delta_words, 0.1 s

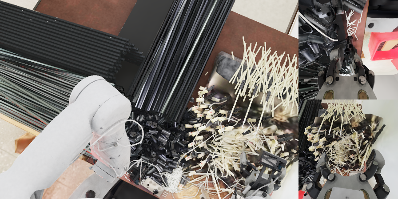R 358 968 42, 35 57 74, 91 -3 -41, 120. L -133 1185 45, -6 100 4, -55 0 -83, 17. Camera 1216, 0 97 24, 100 0 0

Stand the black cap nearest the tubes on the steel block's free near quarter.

L up 23 away 1 tipaway 0 close 7
